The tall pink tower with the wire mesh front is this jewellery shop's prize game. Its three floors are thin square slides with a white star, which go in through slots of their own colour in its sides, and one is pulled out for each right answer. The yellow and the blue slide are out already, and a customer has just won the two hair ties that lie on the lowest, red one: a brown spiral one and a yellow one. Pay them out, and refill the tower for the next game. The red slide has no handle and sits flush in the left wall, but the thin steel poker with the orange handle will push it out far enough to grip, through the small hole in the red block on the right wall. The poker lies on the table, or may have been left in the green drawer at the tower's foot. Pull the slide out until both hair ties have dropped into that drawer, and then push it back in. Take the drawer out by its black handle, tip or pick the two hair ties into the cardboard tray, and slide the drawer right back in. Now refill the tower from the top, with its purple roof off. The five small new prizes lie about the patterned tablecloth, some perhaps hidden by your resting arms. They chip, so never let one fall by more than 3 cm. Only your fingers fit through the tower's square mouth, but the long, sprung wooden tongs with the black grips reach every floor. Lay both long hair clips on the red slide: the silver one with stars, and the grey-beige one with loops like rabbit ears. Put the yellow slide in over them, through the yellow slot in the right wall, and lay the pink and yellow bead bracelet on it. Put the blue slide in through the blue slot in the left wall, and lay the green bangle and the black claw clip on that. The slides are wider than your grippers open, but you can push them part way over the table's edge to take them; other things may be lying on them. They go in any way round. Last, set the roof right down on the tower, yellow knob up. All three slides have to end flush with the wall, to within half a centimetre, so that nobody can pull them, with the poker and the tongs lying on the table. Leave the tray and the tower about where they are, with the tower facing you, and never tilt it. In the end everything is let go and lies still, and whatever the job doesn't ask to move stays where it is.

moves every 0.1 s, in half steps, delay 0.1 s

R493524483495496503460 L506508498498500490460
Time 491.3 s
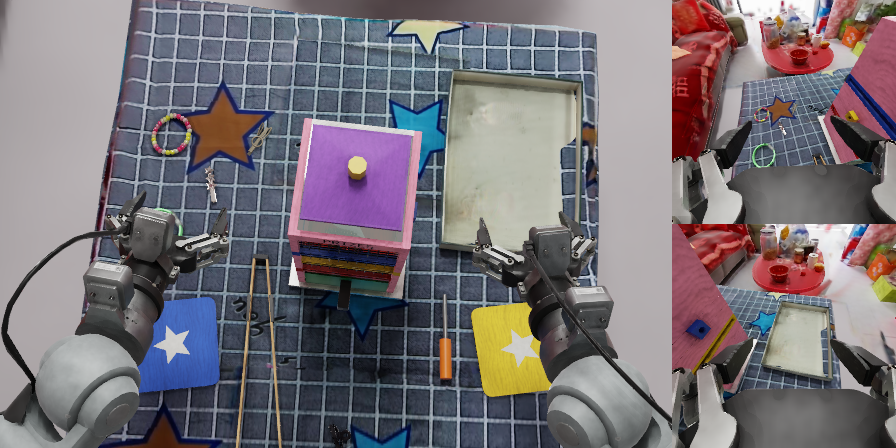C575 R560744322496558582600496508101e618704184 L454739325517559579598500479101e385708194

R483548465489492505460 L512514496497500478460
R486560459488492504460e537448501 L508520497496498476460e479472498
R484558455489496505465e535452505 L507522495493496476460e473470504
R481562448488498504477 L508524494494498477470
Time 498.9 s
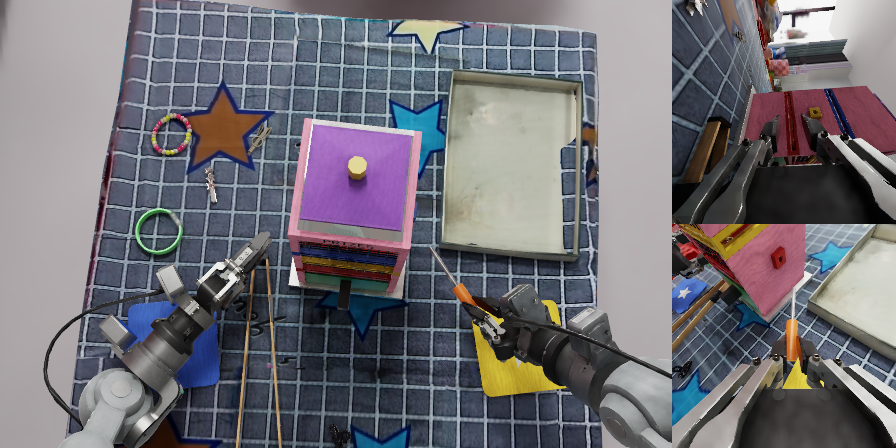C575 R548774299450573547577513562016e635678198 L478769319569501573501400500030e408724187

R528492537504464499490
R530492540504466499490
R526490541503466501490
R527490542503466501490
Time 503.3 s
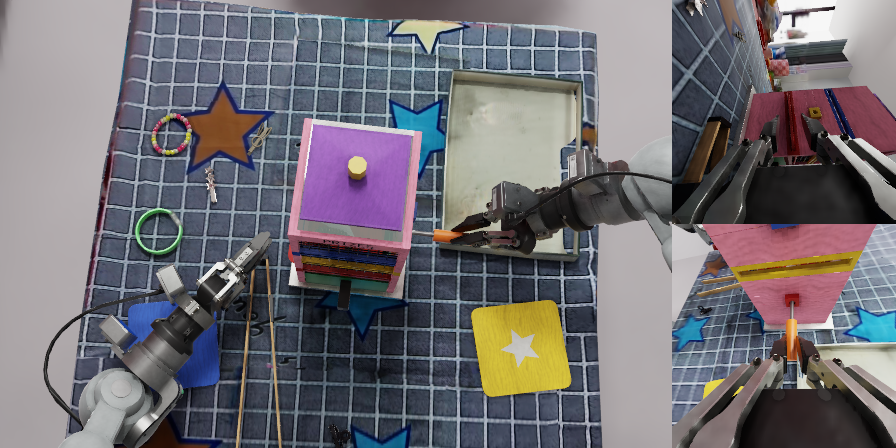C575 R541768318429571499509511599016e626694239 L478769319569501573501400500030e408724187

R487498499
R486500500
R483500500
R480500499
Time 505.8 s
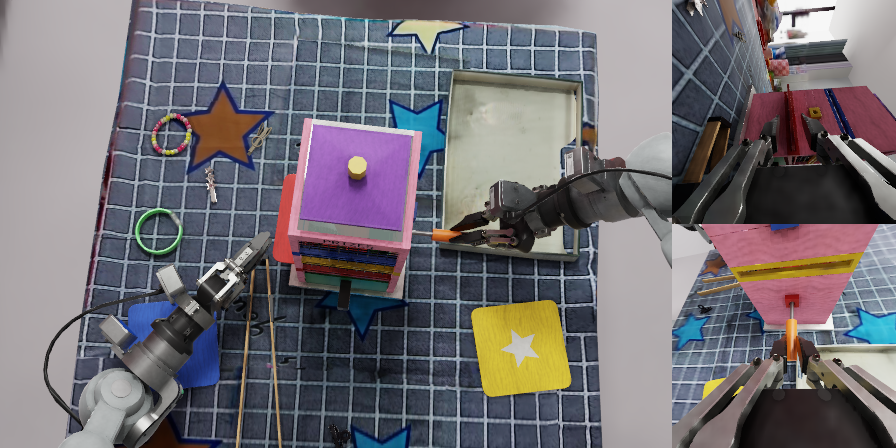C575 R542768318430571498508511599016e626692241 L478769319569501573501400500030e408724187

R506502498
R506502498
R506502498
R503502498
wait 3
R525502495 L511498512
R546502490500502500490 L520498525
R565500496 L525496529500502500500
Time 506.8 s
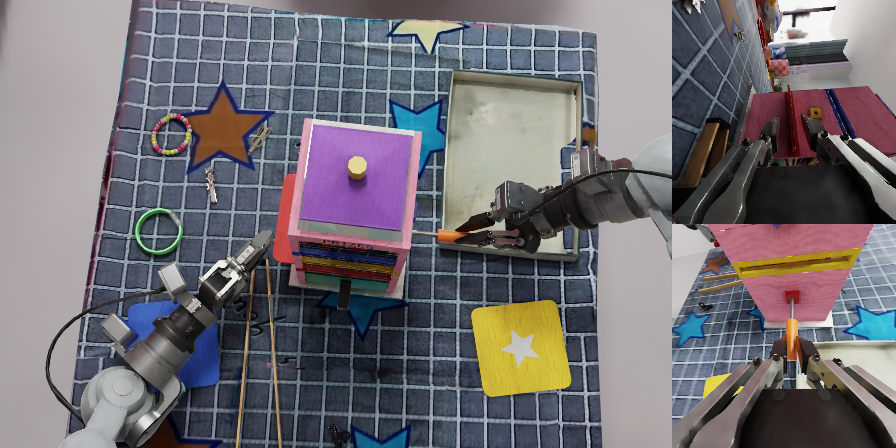C575 R547768317430571498508511599016e627691239 L480769321569501573501400501030e409725188

R569498505500504500490 L522498528
R557498512 L516498520
R530498543502510499490 L513500515e495504521
R507498570501516497490 L512502511e494502519
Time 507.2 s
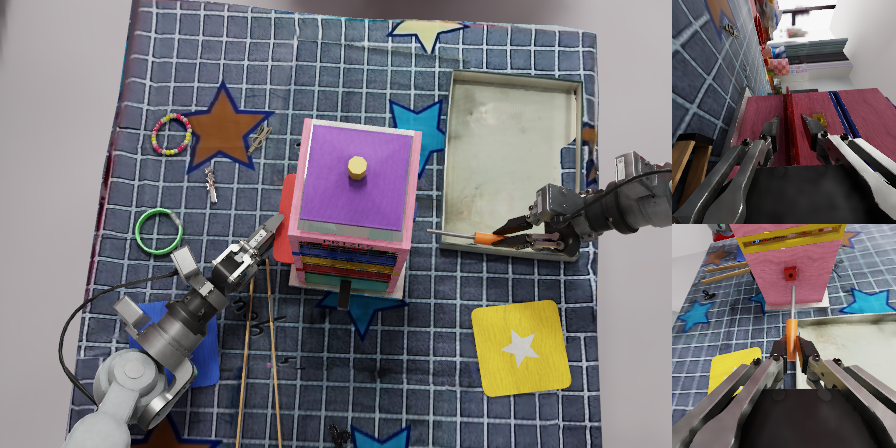C575 R557769318430572499510512599016e629689238 L483769325569501572501400501030e410727192

R501494585502516499490e482504541 L514502512
R502494555503510501490e492496527 L507502507
R490502548501510497490 L501500504
R472508558501512497490
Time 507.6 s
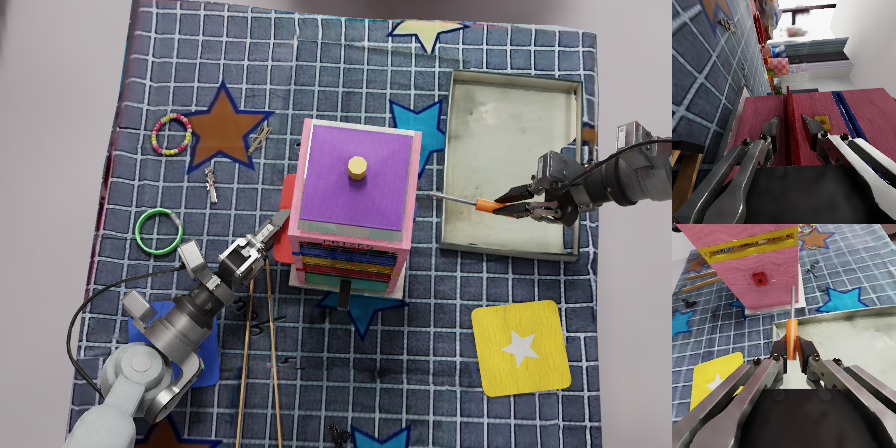C575 R558770330432573505521512597016e625690245 L485769327569501572501400501030e410728194

R460504572502512499490
R456508562502512499490
R450508557502510499490
R443510552502508499490
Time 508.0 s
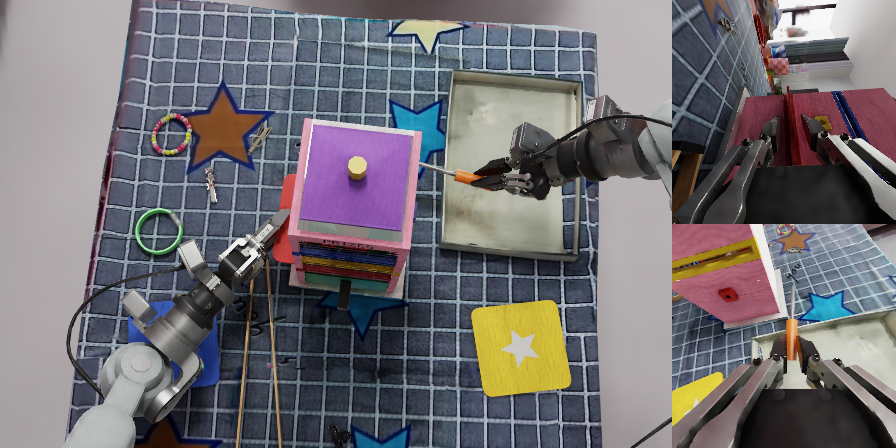C575 R548772342433574511528512595016e621694251 L485769327569501572501400501030e410728194

R466504536502506499490
R465504530502506499490
R453510540502508499490 Le490496507
R429510542500506500490 Le490496507
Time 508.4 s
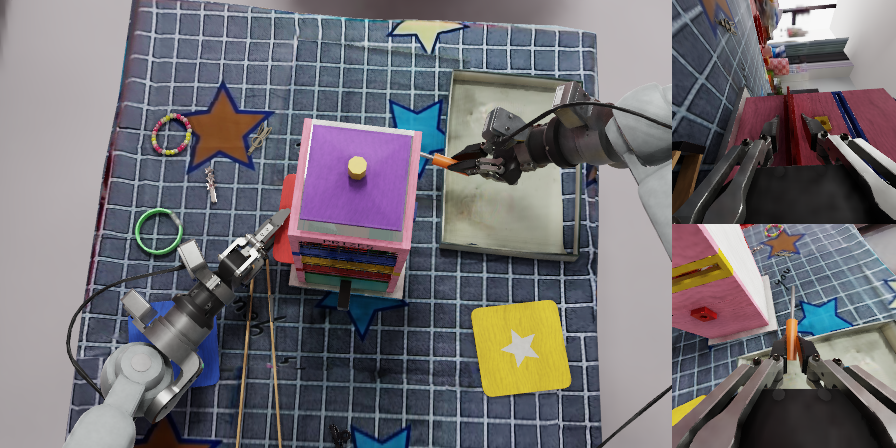C575 R542774348435575514532511594016e616696256 L485769327569501572501400501030e410728194

R436512542500506500490
R439510542502508499490
R439512542502508499490
R459504526
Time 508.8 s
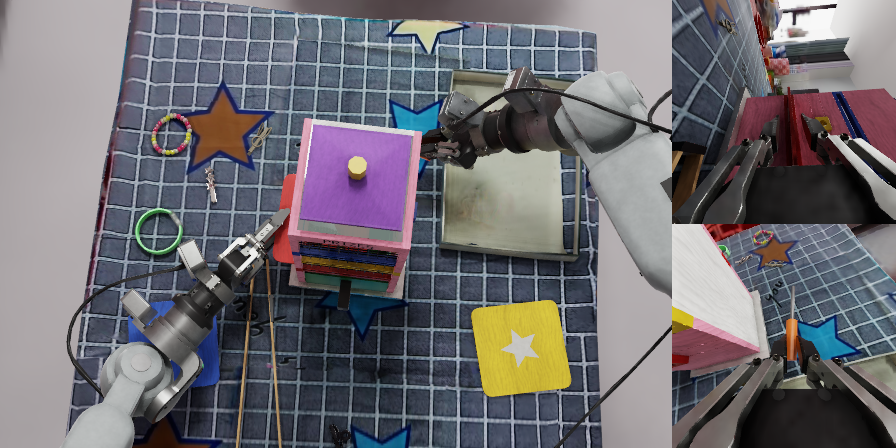C575 R527778357436575517537511592016e607701263 L485769327569501572501400501030e409727195

R462508526500504500490
R459514536502508499490
R445512533
R464510522500504500490
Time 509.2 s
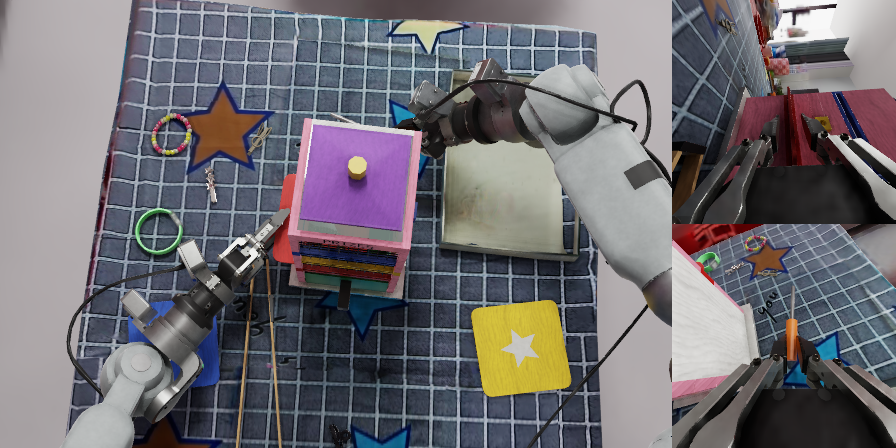C575 R518781361437575519540511591016e601703267 L485769327569501572501400501030e409727195

R484516519
R490522514
R492524510
R491520508
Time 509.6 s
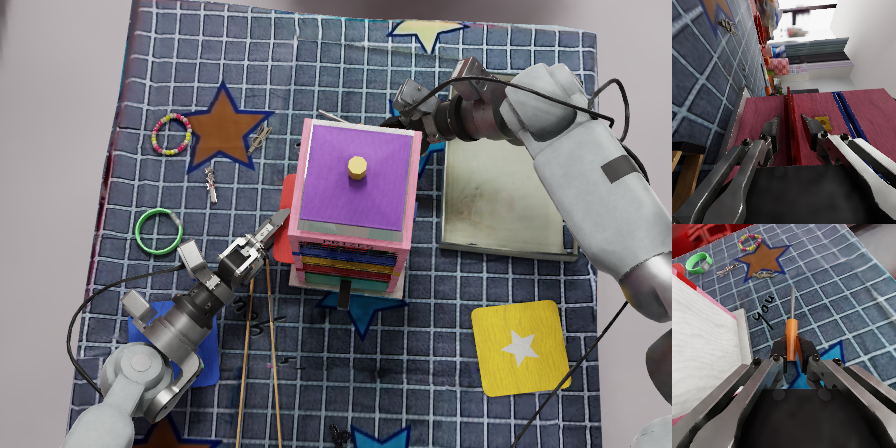C575 R516784363437576519541511591016e597705269 L485769327569501572501400501030e409727195

R493516507
R493514505
R495512503
R495514503
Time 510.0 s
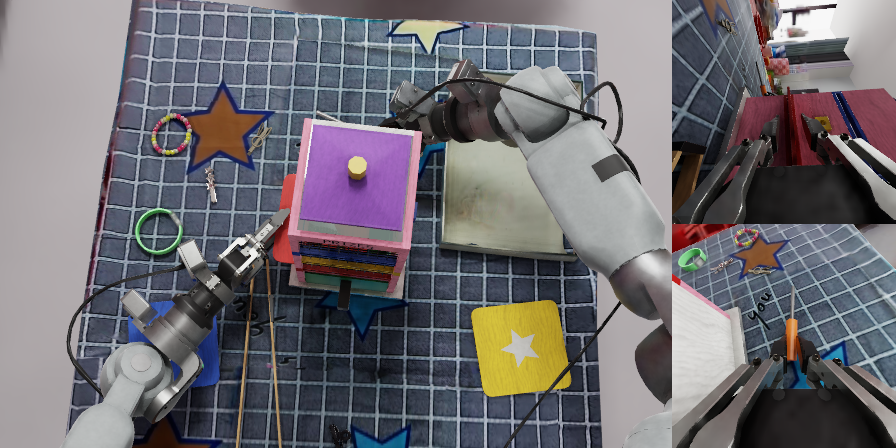C575 R515787364437576519541511591016e594705270 L485769327569501572501400501030e409727195

R495514503
R498512504
R498506504
hold
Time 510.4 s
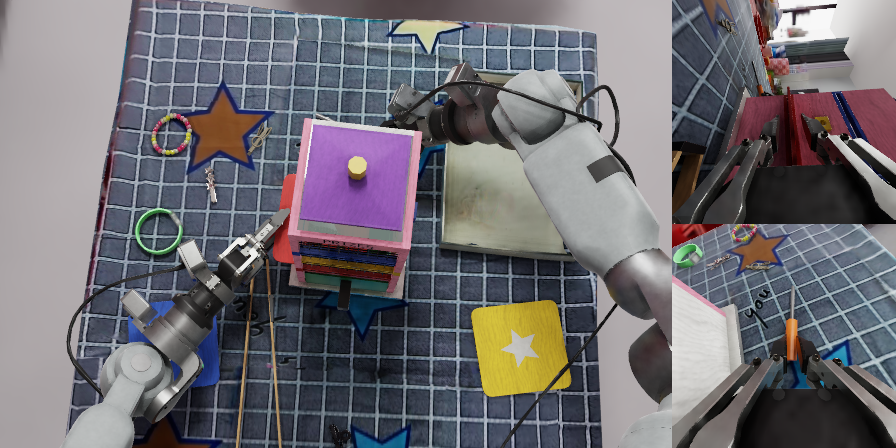C575 R515790364437576519541511591016e593706270 L485769327569501572501400501030e409727195

R497498502
R496498501
R497498502
R497498502
R497498502
R497498502
R497498502
R497498502
R498496501
hold
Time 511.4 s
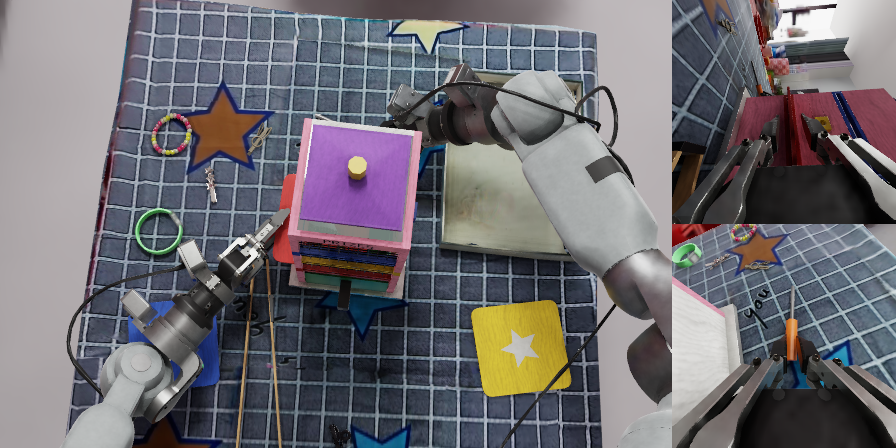C575 R514790364437576519541511591016e593706270 L485769327569501572501400501030e409727195

hold
hold
hold
L500500500500500500470
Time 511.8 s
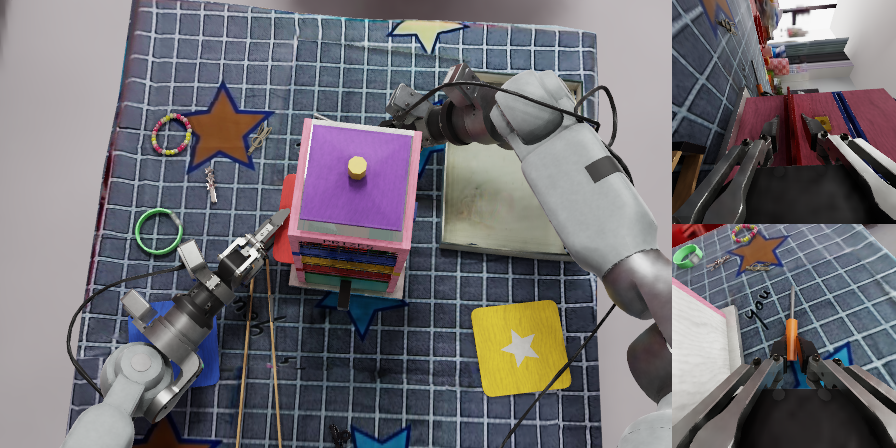C575 R514790364437575519541511591016e593706270 L485769327569501572501400501030e409727195

L500500500500500500470
L500500500500500500481
hold
hold
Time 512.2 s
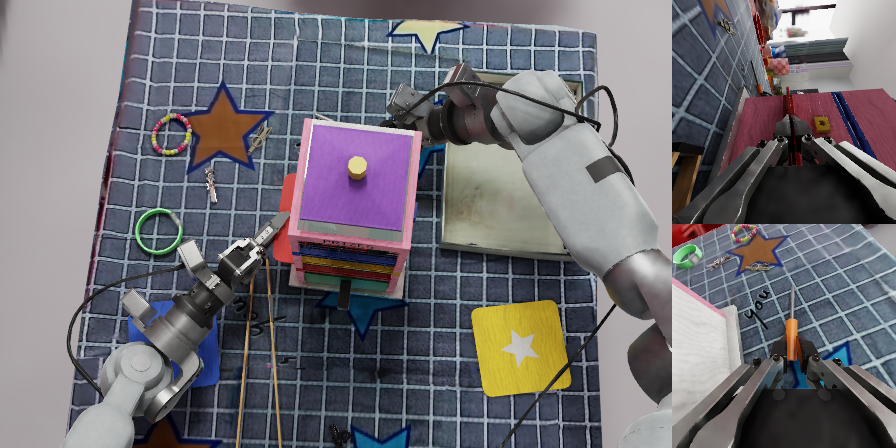C575 R514790364437575520541511591016e593706270 L485769327569501572501400500004e408727195

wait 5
L481502501
L462502505
L447502508
L447502508
L451502507
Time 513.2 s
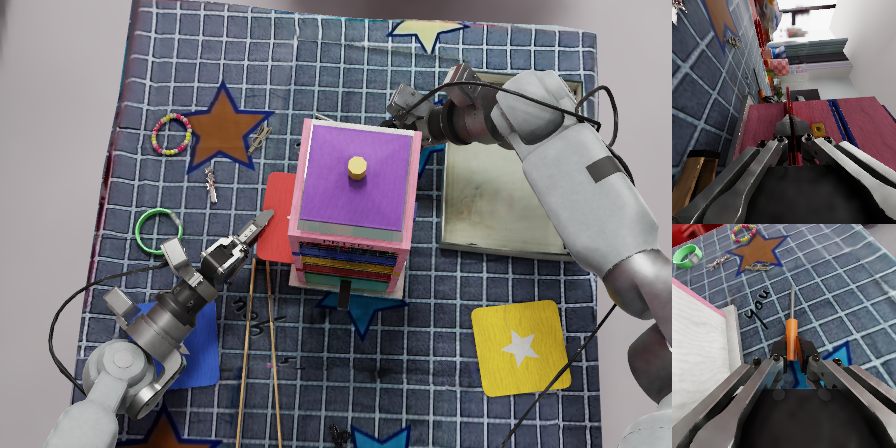C575 R514790364437575520541511591016e593706270 L477769328570501572501400500004e405725196

L460500506
L467500506e472486512
L481502504e475488513
L487502502
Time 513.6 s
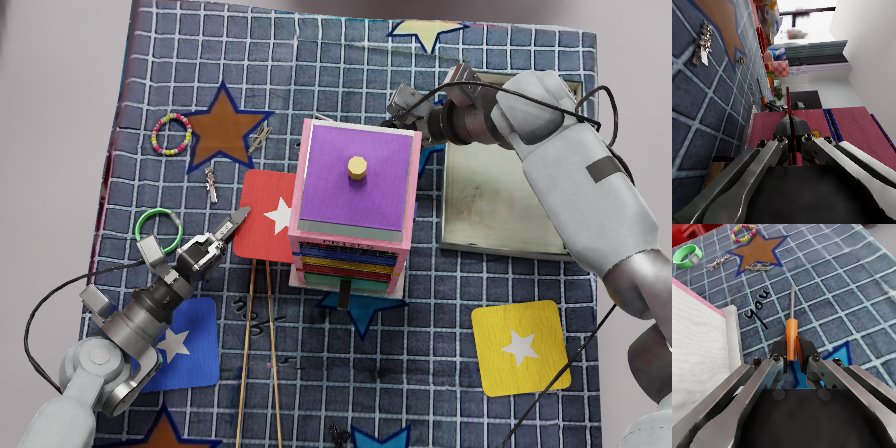C575 R514790364437575520541511591016e593706270 L471769329569501572501400501004e401723197

L486502500
L482500503
L482500503
L482502503e481490511
